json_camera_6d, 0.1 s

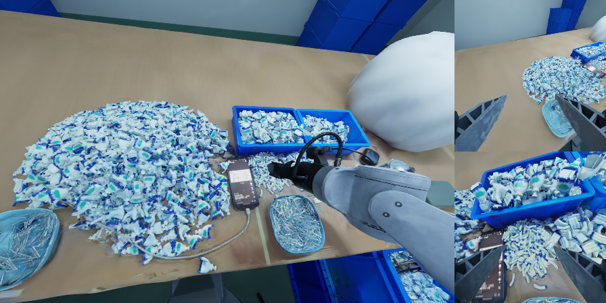R 162 51 472, -27 -9 96, 94 16 28, 82. L -551 38 91, 19 -33 93, 93 37 -7, 83. Camera 470, 15 -49 -86
{"right": {"position": [0.162, 0.051, 0.472], "rotation": [0.182, -0.982, -0.039, 0.945, 0.164, 0.284], "gripper": 0.082}, "left": {"position": [-0.551, 0.038, 0.091], "rotation": [0.316, -0.872, -0.374, 0.928, 0.365, -0.067], "gripper": 0.083}}

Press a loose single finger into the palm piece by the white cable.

{"right": {"position": [0.136, 0.070, 0.461], "rotation": [0.126, -0.992, 0.012, 0.960, 0.125, 0.249], "gripper": 0.082}, "left": {"position": [-0.551, 0.038, 0.091], "rotation": [0.316, -0.872, -0.374, 0.928, 0.365, -0.067], "gripper": 0.083}}
